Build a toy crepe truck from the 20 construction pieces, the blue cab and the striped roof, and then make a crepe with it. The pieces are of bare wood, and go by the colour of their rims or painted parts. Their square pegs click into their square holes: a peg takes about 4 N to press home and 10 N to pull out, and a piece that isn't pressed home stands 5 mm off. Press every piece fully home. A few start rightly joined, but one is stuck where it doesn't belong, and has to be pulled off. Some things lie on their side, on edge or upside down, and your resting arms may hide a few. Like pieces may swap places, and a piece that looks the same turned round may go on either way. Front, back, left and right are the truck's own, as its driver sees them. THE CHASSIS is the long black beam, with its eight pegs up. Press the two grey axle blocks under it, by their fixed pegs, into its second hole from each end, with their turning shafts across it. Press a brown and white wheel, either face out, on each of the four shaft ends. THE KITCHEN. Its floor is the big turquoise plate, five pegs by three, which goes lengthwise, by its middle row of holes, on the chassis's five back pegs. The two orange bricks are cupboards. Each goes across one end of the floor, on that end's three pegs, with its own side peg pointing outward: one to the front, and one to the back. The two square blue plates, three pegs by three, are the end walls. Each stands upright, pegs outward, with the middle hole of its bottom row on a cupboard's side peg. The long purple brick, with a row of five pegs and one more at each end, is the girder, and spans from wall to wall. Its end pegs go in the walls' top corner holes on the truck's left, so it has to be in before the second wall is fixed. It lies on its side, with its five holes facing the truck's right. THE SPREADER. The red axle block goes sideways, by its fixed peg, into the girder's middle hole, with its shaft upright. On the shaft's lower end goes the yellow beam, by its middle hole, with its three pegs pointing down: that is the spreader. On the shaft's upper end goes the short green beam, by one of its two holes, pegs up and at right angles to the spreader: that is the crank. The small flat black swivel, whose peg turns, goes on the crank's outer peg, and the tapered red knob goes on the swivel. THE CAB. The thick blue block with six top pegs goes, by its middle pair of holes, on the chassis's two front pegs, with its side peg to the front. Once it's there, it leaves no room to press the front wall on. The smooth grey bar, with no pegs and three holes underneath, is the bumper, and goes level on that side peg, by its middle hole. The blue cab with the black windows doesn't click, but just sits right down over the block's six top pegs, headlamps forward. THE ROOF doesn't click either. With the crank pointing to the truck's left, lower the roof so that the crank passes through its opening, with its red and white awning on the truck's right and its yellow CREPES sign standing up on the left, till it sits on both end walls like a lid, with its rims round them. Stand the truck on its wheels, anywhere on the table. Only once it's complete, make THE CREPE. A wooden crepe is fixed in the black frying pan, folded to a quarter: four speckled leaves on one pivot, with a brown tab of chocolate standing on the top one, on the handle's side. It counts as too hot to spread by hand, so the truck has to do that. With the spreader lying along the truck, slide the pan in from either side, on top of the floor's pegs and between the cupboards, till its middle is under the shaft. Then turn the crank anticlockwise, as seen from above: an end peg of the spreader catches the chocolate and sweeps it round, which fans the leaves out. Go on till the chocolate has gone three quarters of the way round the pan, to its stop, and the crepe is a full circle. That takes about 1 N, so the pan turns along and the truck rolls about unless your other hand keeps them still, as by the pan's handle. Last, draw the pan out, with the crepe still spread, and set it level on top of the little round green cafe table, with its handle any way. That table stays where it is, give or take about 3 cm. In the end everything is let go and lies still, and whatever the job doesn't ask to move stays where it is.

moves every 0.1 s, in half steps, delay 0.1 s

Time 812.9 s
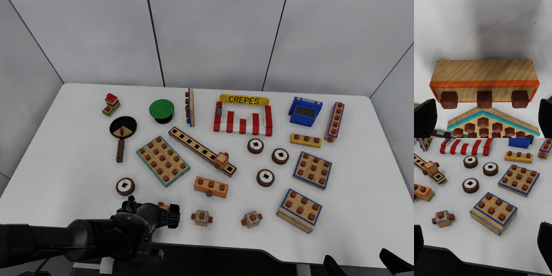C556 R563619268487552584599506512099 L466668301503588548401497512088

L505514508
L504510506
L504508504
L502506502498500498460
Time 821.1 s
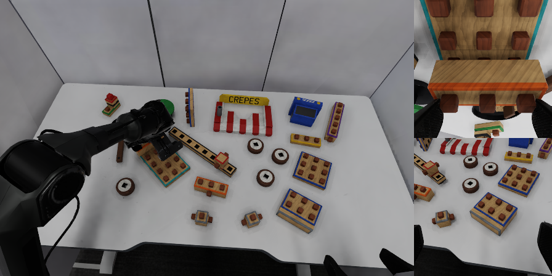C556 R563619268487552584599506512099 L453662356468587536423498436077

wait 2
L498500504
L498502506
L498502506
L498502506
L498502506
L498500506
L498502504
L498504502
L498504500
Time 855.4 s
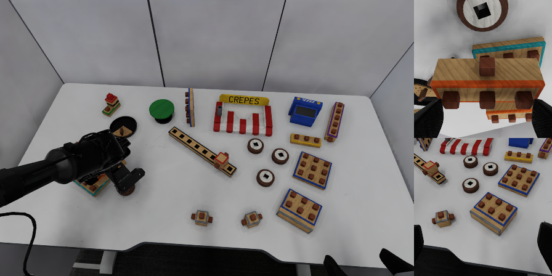C556 R563619268487552584599506512099 L429654328463587533432498427077

L463502493502484500490
L472506496502488500490
L482510495502492500490
L486512497
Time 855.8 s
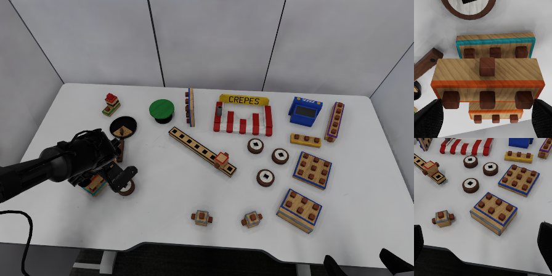C556 R563619268487552584599506512099 L424656328461587529439499421077

L490510497500496502490
L492508497
L494508496502498500490
L494510496
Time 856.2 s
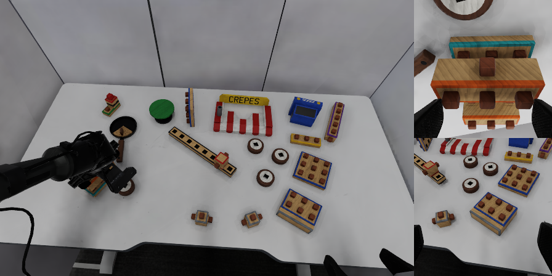C556 R563619268487552584599506512099 L422659328460587528441498419077

L496506496
L498500496
L500494496
L500492496
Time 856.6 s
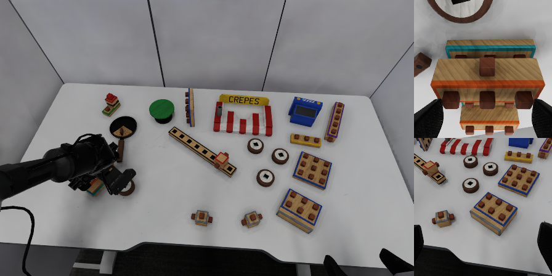C556 R563619268487552584599506512099 L421661328460587528441499419077

L500492496
L500492496
L500492498
L500492500
L498492500
L498494498
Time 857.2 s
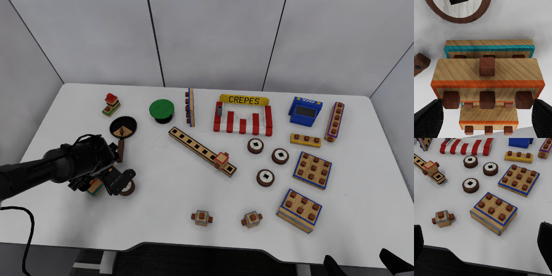C556 R563619268487552584599506512099 L421660327460587528441499419077

L498496498
hold
hold
hold
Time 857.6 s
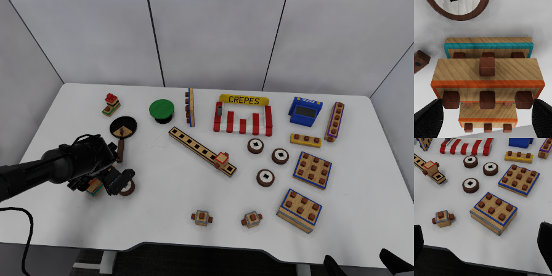C556 R563619268487552584599506512099 L421660327460587528442499419077

hold
L500504500
L498510498
L498508498
L500506500
L502506502
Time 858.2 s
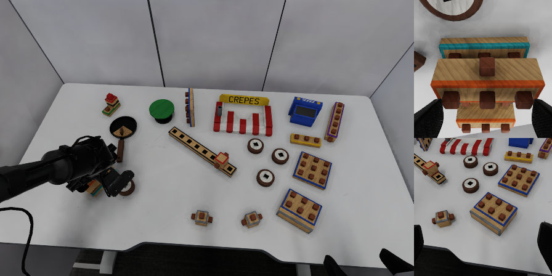C556 R563619268487552584599506512099 L420660327459587528441498419077

L504504504
L504504504
L504504504
L502504502
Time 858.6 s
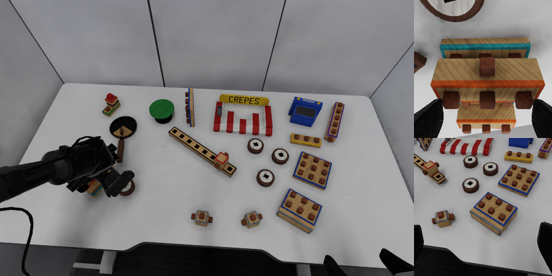C556 R563619268487552584599506512099 L420660327459587528441499419077

hold
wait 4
L500504498
L500506498
L500506498
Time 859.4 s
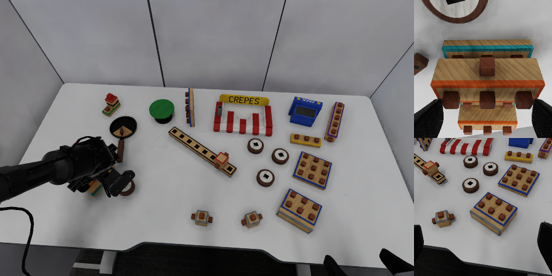C556 R563619268487552584599506512099 L420661327460587529441499419077

L500506498
L500504500
L500506500
L498508498
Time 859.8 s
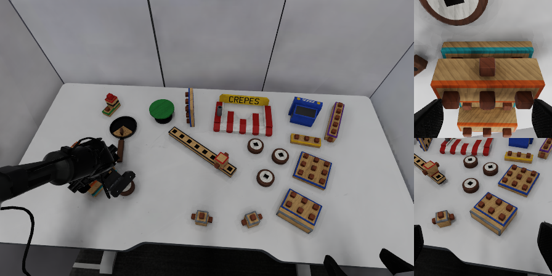C556 R563619268487552584599506512099 L420662327460587529441500419077

L500506498
L500504500
hold
hold
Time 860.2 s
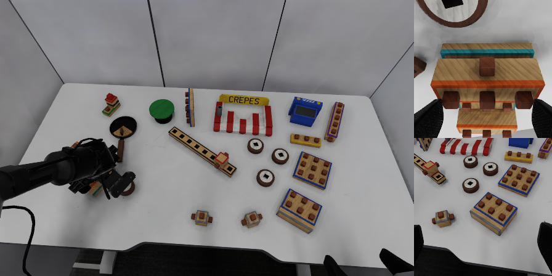C556 R563619268487552584599506512099 L420662327460587529441499419077

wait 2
L506518494496496498490
L511536487492494497490
L513544481490494495490
L514552473487492491490
L512550473487492491490
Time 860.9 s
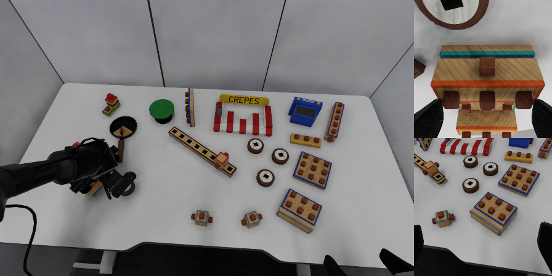C556 R563619268487552584599506512099 L420663327459587528442498419077

L512546475489492491490
L512542475489492491490
L512542475489492493490
L503518490496496498490
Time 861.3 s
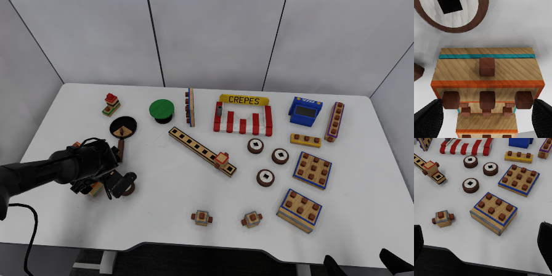C556 R563619268487552584599506512099 L421664327459587527442498419077

L494492502502500504490
L494498500
L496502498
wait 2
L498502500500498502514
L498502500500498502512
L498502500500500502510
hold
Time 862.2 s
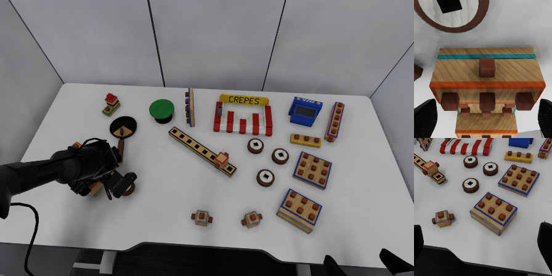C556 R563619268487552584599506512099 L420665327458587527442498418088

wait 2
L506488498
L512480497502500500500
L518468499506500498500
L522456504508498495500
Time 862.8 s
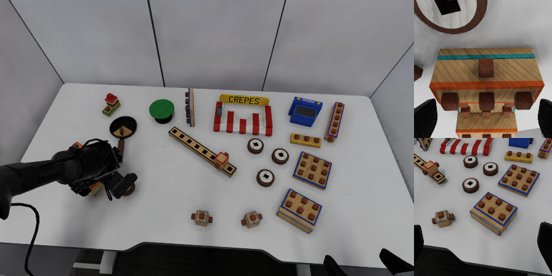C556 R563619268487552584599506512099 L421664327457586527442497419088

L527448518515498491500
L530446528519500487500
L533454544527502482500
L538462557532502478500
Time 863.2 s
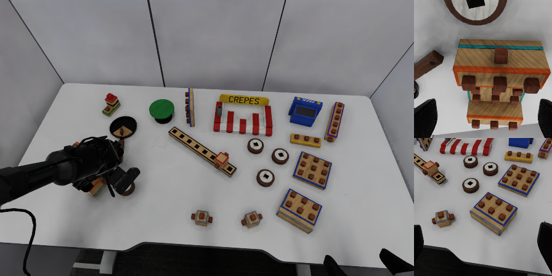C556 R563619268487552584599506512099 L424658329461586533442505419088

L551480568536504467460
L560490574537506461460
L567500569535506457474
L567510559529508456494
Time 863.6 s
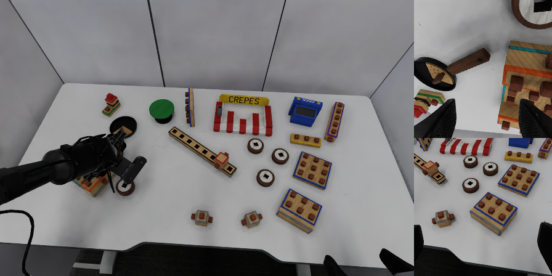C556 R563619268487552584599506512099 L433655339475584548443528423051

L569520543521508454500
L573522533515510453500
L576520520508510449500
L577520512504510450500
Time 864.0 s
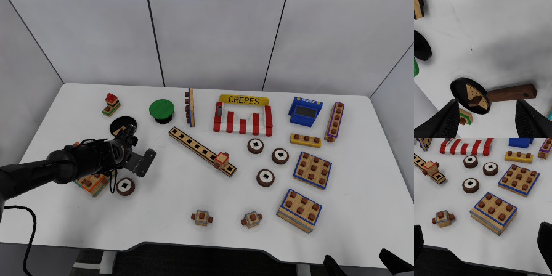C556 R563619268487552584599506512099 L445658346498581559448549430048

L578520500498512448500
L578518492494512448500
L577516480488512449500
L574514474486510449500
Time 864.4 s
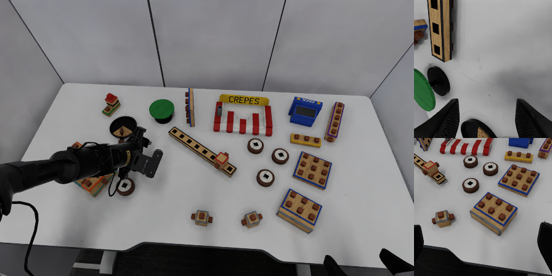C556 R563619268487552584599506512099 L458661345524579557459561432048

L570512465480510451500
L565508459478510453500
L561504451473510456500
L558504447471510456500
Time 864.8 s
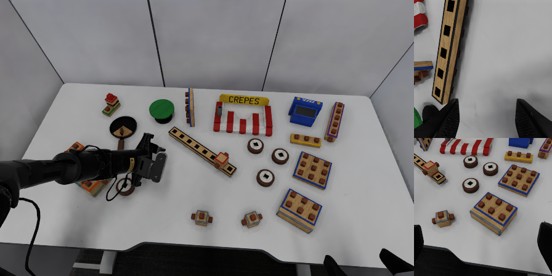C556 R563619268487552584599506512099 L470663339546575547470563428048

L554500442467510458500
L550498440467510458500
L543494437463510461500
L539492435461508463500
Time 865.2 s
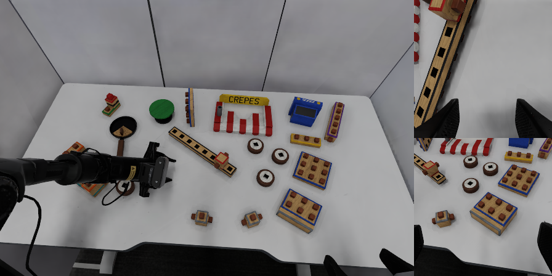C556 R563619268487552584599506512099 L478663329564570530478555419048

L535486431459508465500
L533484429459508467500
L527482430458510469500
L523480430456510471500
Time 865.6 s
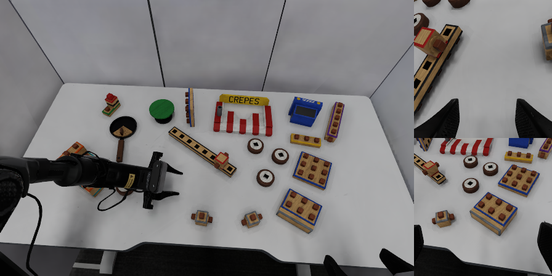C556 R563619268487552584599506512099 L484661317577563512482540410048

L515488435456508475500
L511498439456506479500
L508508449461504485500
L507512459467502488500
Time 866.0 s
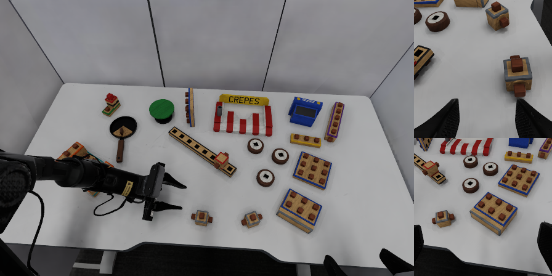C556 R563619268487552584599506512099 L487661307584554495481520404048

L506508475477502494500
L509506483486500495500
L513506487490500495500
L515506489490500495500
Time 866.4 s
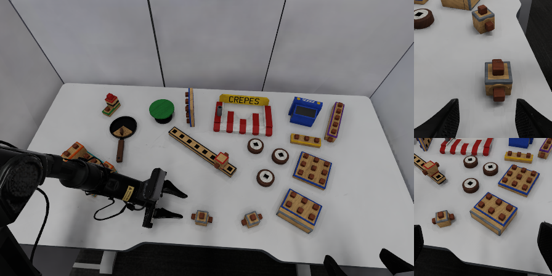C556 R563619268487552584599506512099 L487663302585552488481509402048

L517504489492500495500
L517502493494498494500
L518502495496498494500
L520502495496498494500
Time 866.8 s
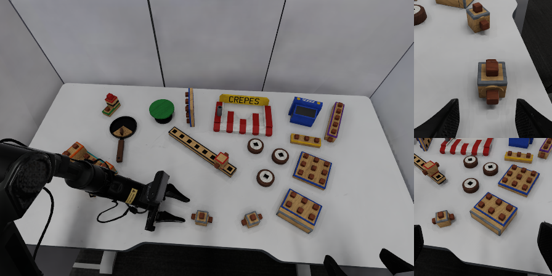C556 R563619268487552584599506512099 L489665301585551485480505402048

L518500497496498494500
L512498499
L508494501
L506492502
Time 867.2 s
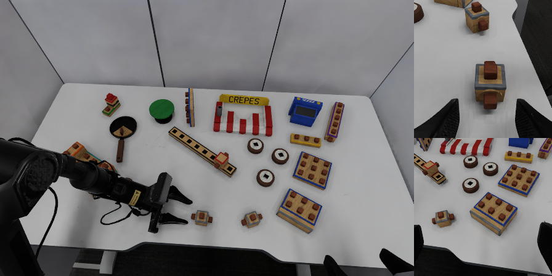C556 R563619268487552584599506512099 L490667300585550485481503402048

L506492502
L506492502
L506492502
L504496500
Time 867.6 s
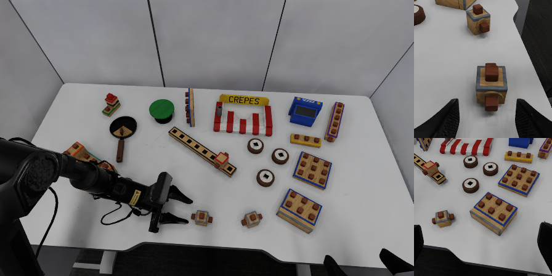C556 R563619268487552584599506512099 L491666300586549485481503402048

hold
hold
hold
hold
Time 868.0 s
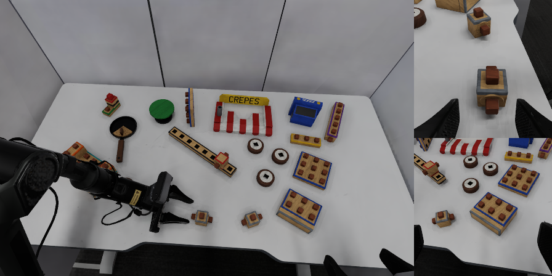C556 R563619268487552584599506512099 L491666300586548485482503402048

L506504494502504502500
L511508489502506502500
L525516488
L532522494
L532522500
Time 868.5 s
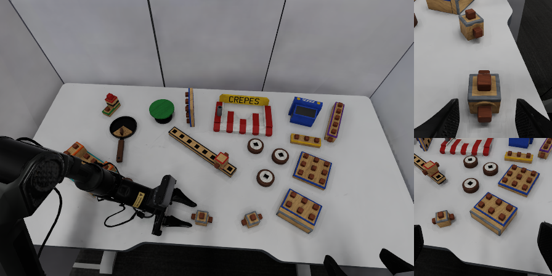C556 R563619268487552584599506512099 L494667297586548482478503402048

L529520506
L523516506
L519514509
L517512509
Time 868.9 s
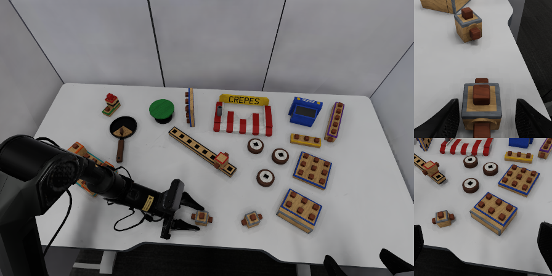C556 R563619268487552584599506512099 L499669296586548482478502402048

L517512507
L517512507
L515512507
L509510509504498502460
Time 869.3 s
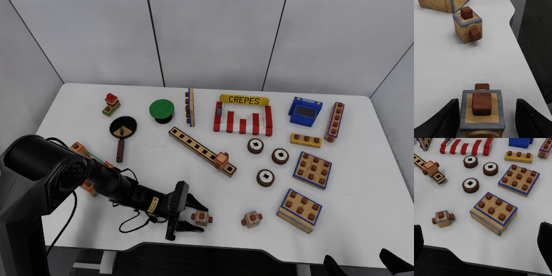C556 R563619268487552584599506512099 L501671296586548482478502402048

L505506510504498502460
L501504510504498502466
L501504508502500502469
L498504506502500502469
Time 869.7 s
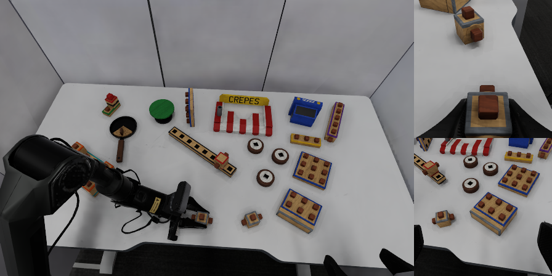C556 R563619268487552584599506512099 L502671296586548483479503402031

L498504506502500502470
L498504506
L498504506
L498504504
L498504502
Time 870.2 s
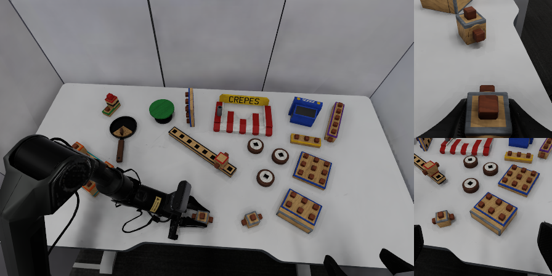C556 R563619268487552584599506512099 L502671297586548483479504402031

L498504500
L498504500
L498504500
L498504500
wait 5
L498492502
L498482504502500502490
L499470508506498504490
L499458514510498503490
L502460522514496503490
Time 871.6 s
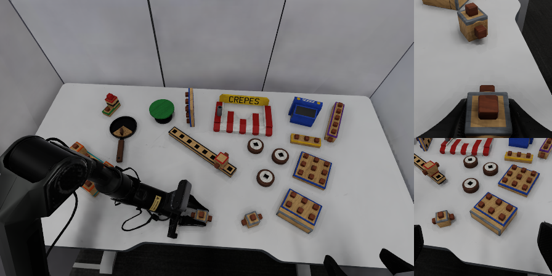C556 R563619268487552584599506512099 L501671298584552485479505402031

L504464526518496503490
L503472538524496504490
L504476548531494506490
L502476558537494509490
